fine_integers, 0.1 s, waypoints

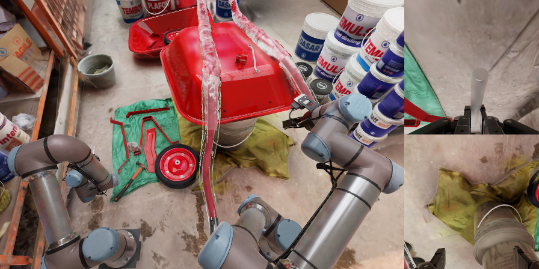R 375 -413 609, 47 3 -88, -3 100 2, 87. L 550 681 82, 77 16 -62, -20 98 0, 14. Camera -102 -20 1275, 56 -2 -83, -3 -100 0
37501,-41291,60863,-318,26519,357,8699,55035,68107,8210,-2296,22238,1074,1352

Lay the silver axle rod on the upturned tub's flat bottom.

37502,-41292,60868,-318,26518,356,8704,55035,68041,10944,-2246,22234,1052,1
